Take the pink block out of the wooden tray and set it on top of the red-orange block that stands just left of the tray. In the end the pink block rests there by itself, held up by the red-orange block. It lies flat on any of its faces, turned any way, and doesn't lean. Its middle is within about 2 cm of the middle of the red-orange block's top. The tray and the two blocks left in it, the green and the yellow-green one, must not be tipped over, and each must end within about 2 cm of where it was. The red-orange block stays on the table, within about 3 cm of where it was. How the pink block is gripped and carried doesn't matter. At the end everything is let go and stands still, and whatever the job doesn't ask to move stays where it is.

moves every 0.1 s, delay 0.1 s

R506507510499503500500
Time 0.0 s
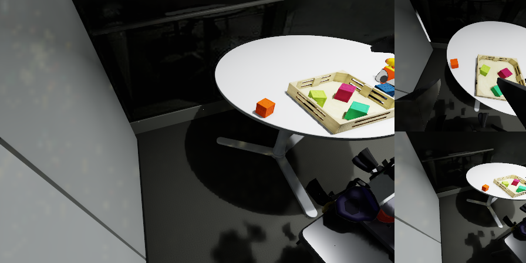C545 R593548357467563570591501542087

R512514520498506500500
R523525535497513500500
R528532545495518501500
R532537550494524501500
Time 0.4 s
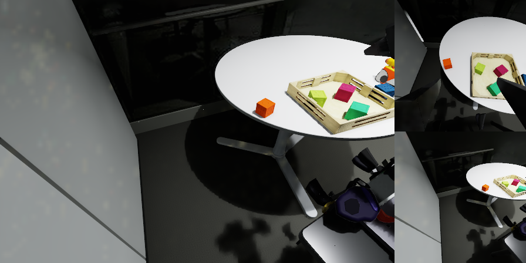C545 R599555367475565571595502531086

R533539551493528501500
R532539550492530501496
R533540549492531501500
R533542547492532500495
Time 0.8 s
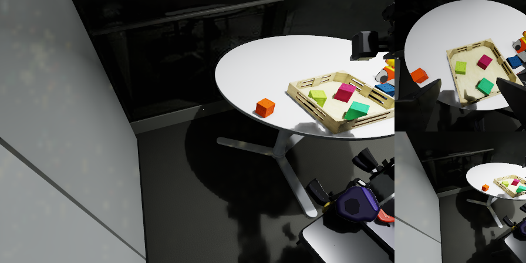C545 R612571386502573568600504492082

R532544546492531500500
R531546545492529501500
R530548543493527501500
R527548538494522501500
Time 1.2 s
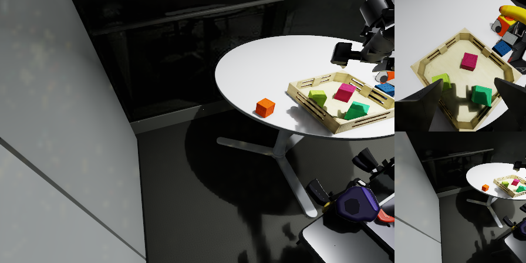C545 R625590404529580553588500452078

R525548533496518501500
R518539523498510500500
R511528516500504500500
R505514507
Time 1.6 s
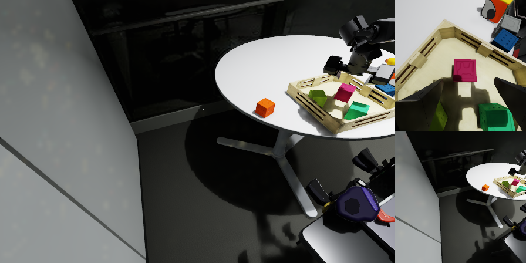C545 R634608415539583541575497434078

R501503503
hold
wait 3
R505510505500498500500
R509521510500497500500
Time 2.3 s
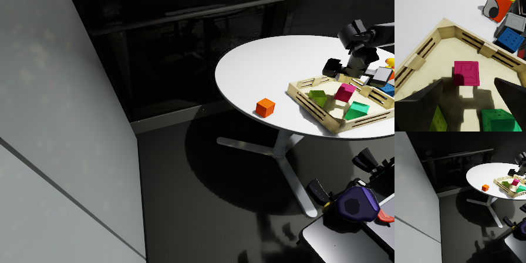C545 R635611416539582541575497434078

R509530510
R506532506499498500500
R503524504
R502517502
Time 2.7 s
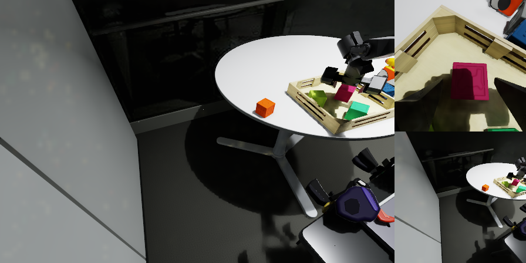C545 R638622419537583542577497437078

R501508501500500500460
R500503500500500500460
R501501500500500500474
R501501500500500500493
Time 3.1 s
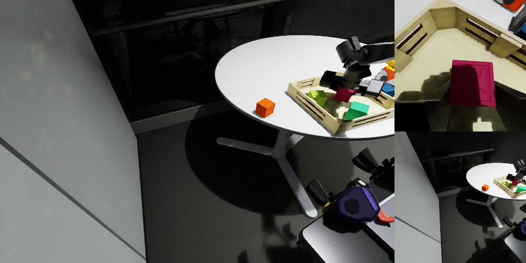C545 R639625420537583542578497437044

R500501499500500500495
R500501499499500500495
R500501500500500500495
R500500500500500500505
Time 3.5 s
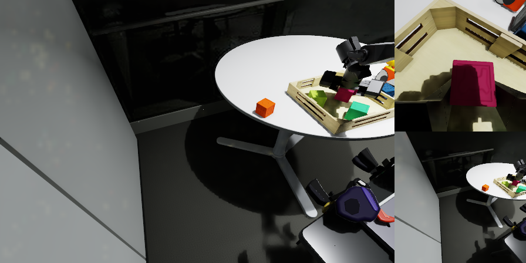C545 R639625420537583542578497437044

R499493499
R499485500
R499473500
R497464500
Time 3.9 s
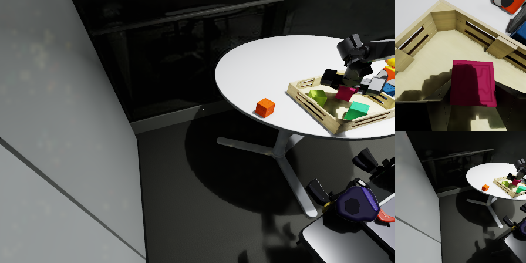C545 R638621419537583542578497437044

R489457499501498500500
R481455497501496500500
R468464494500488500500
R459474492500481500500
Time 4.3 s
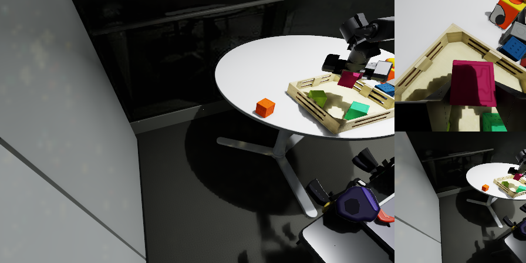C545 R633605419535583544581497441044

R453487491500474499500
R451493491500471500500
R450498491500468500500
R450500490500466500500
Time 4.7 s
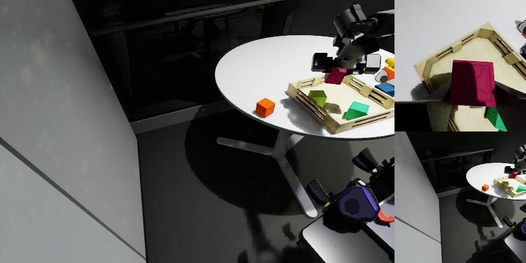C545 R614600416517583553596498473044

R449503490500466500500
R449503490500467500500
R450504489500469500500
R450505489500471500500
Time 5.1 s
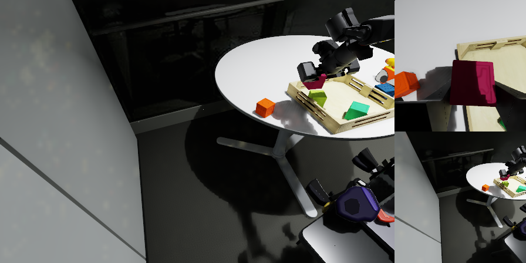C545 R594602412490584554598499519044

R456504491501476501500
R461504492501481500500
R472503494500489500500
R480502496500493500500
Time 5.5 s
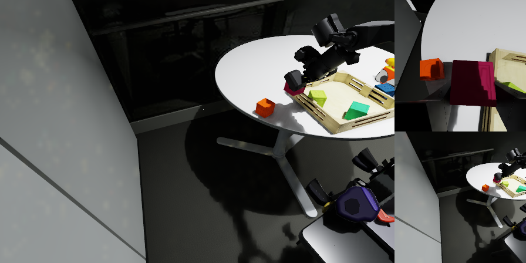C545 R578604408473583549588500548044

R490501498500497500500
R498499500
hold
hold
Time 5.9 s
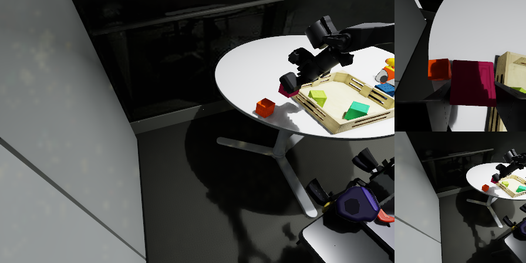C545 R574604408471583547586500551044

R488498500
R477498499
R466499498
R463503498
R466508498
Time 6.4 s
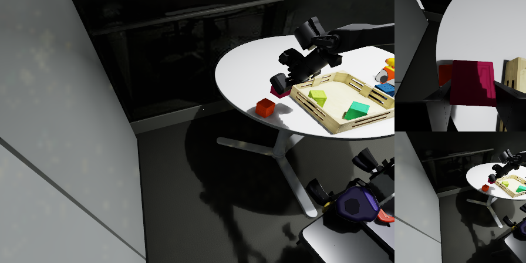C545 R564604407471583547586500552044

R472513498
R483516499
R491517501
R497514500
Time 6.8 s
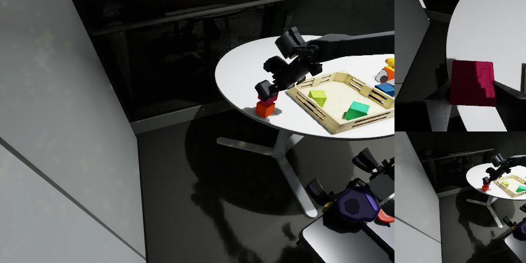C545 R555609406472583547585500552044

R500511500
R499505500
hold
hold
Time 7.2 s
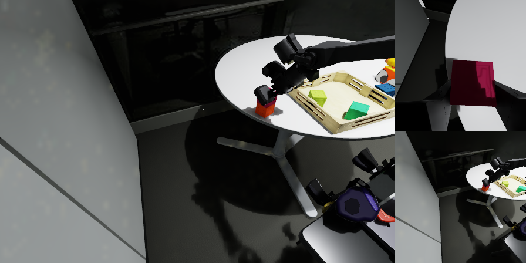C545 R554613407472583548586500552044

hold
hold
R500500500500501500540
R500499500500501500540
R501499500500500500530
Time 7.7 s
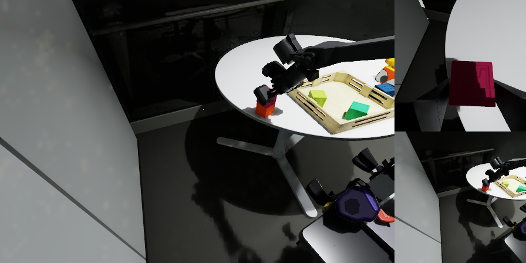C545 R554613407472583548586500551067

R500499500500500500508
R504487493
R508475487
R514464477
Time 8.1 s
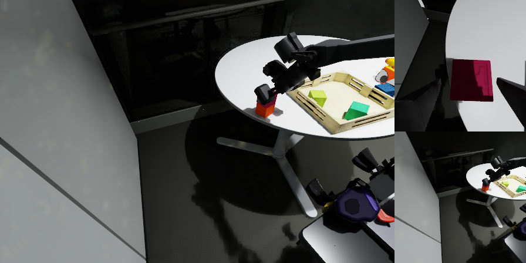C545 R555610405472583548586500551085

R518459470
R517467472
R513476477
R507489488
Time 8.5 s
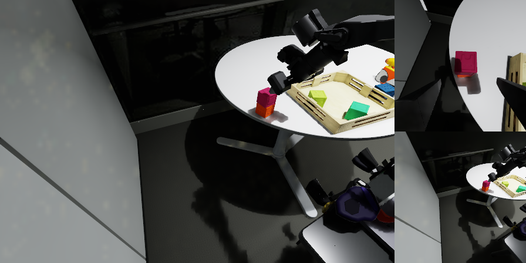C545 R561595395472583548586500551085

R503498495
R500500499
hold
hold
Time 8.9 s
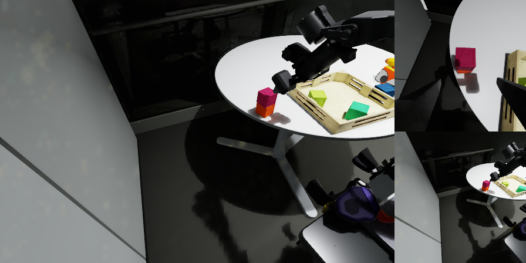C545 R562594393472583548586500551085

hold
hold
hold
hold
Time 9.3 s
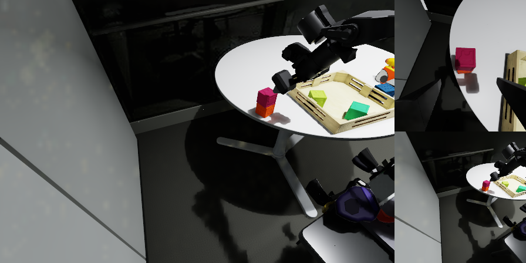C545 R562594393472583548586500551085

hold
hold
hold
hold
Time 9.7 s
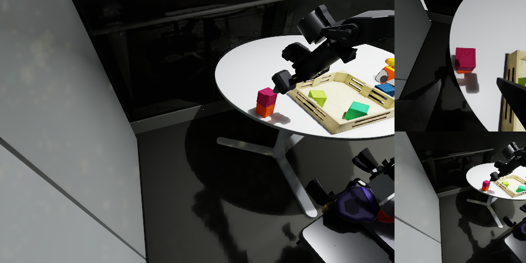C545 R562594393472583548586500551085

hold
hold
hold
hold
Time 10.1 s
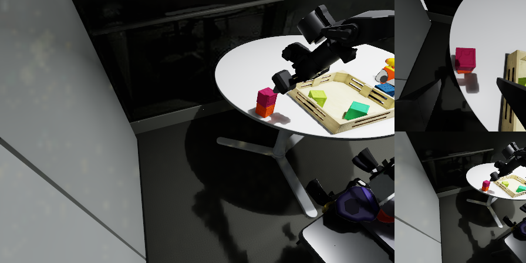C545 R562594393472583548586500551085

done
